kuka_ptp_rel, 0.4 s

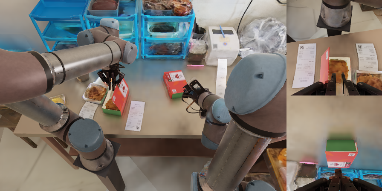R joints 100 -74 150 -219 -73 -12, 426 -9 136, 70 44 -57, -53 85 0, 0. L joints 79 -102 128 -97 -96 -19, 290 358 145, -32 -5 -94, -17 99 1, 13. Camera -200 -1 852, 56 22 -80, 36 -93 -1

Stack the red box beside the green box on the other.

R: PTP_REL {A1 -0.85, A2 -1.51, A3 0.63, A4 1.08, A5 0.67, A6 -0.57}
L: PTP_REL {A1 5.53, A2 1.45, A3 1.50, A4 -2.43, A5 1.78, A6 5.26}
L: GRIP(13.9)
